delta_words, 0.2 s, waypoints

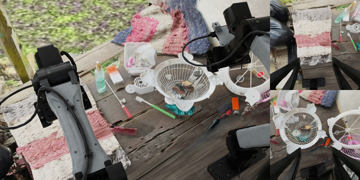R 267 666 686, -11 90 43, 96 -3 29, 79. L -198 647 486, -18 92 36, 88 -1 47, 83. Camera 896, -1 75 66, 100 1 0

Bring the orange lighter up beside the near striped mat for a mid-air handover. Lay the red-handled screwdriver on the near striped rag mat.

R right 18 down 21 away 1 tipaway 3 cw 8 close 8 L right 12 down 16 away 23 tipaway 1 ccw 3 tipleft 1 close 8
